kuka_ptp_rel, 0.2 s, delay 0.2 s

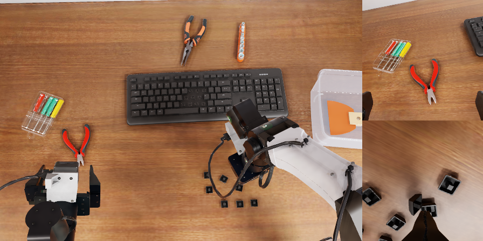R joints 26 93 49 -46 0 0, 229 -140 36, 0 0 -100, 42 -91 0, 0. L joints -1 1 9 -32 -5 9, 214 263 134, 90 9 -43, 1 -98 -18, 94. Camera 27 35 897, 36 -2 -93, -3 -100 1

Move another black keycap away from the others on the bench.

R: PTP_REL {A1 1.13, A2 0.30, A3 -0.02, A4 0.15, A5 -0.07, A6 1.07}
L: GRIP(94.4)
